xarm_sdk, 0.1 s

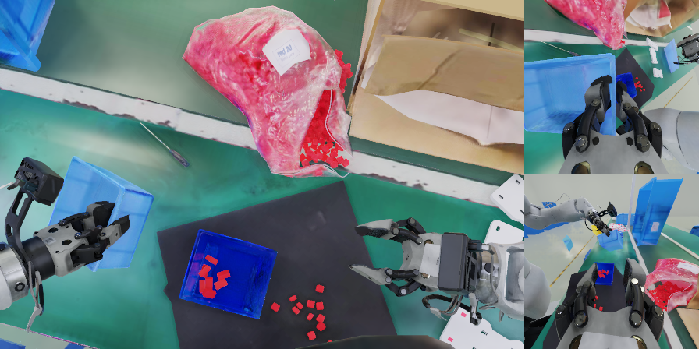R 276 -149 240, 38 92 9, 93 -38 0, 46. L 384 165 196, 33 -81 -48, -61 -57 55, 5. Camera 201 -2 1025, 25 -5 -97, -20 -98 0
right.set_servo_cartesian([275.5, -149.1, 239.9, -1.6, -84.8, -110.6])
right.set_gripper_position(328)
left.set_servo_cartesian([384.2, 164.8, 196.0, 131.1, -43.1, -9.0])
left.set_gripper_position(35)

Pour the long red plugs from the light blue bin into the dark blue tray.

right.set_servo_cartesian([275.5, -149.1, 240.0, -0.7, -84.9, -111.5])
right.set_gripper_position(326)
left.set_servo_cartesian([393.4, 163.7, 176.8, 144.4, -43.3, -17.6])
left.set_gripper_position(0)
